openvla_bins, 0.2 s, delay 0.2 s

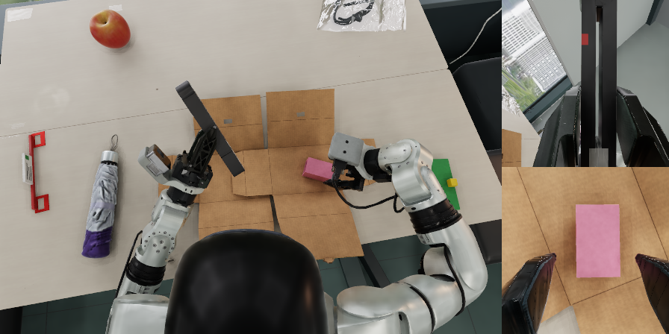R 172 4 645, -51 11 86, 30 -91 30, 61. L -64 -59 485, 44 -86 -27, 22 39 -89, 22. Camera 671, 0 -31 -95

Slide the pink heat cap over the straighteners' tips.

128 128 128 128 128 128 193 132 126 127 133 136 128 0
